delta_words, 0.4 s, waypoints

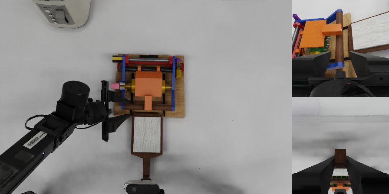R 4 716 -82, 1 83 56, -100 0 2, 20. L -51 690 135, 78 59 23, -3 40 -92, 40. Camera 759, 0 97 24, 100 0 0

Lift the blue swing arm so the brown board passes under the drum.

R right 0 close 20 L right 14 down 11 away 7 ccw 1 open 1
